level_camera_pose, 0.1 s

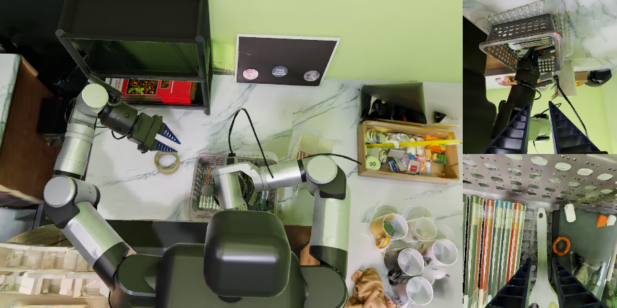R 48 1168 275, 13 95 28, 99 -16 6, 30. L -159 960 360, 75 62 -25, 31 1 95, 27. Camera 1186, 2 94 33, 100 -2 0
R512792319513595528599484506030 L460740340575562475531501595027

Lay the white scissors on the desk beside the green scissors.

R512792319513595528599484506000 L460740340575562475531501595028
